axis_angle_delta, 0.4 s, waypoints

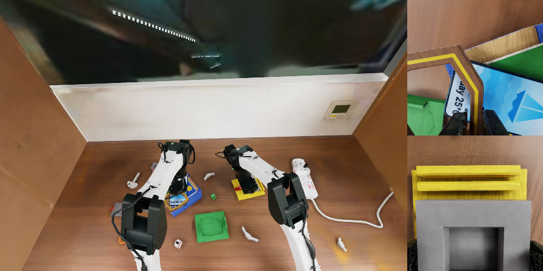R 428 -117 47, 8 -34 -94, -97 -23 1, 78. L 338 210 147, -7 20 -98, 97 25 -2, 8. Camera -49 68 882, 69 2 -72, 0 -100 -3

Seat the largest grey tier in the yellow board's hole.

right position: 0.2 0.1 -0.3; rotation: 0.33 -0.73 0.60 0.3; gripper: 6.6
left position: 0.0 0.0 0.1; rotation: -0.15 -0.90 0.41 0.4; gripper: 0.0
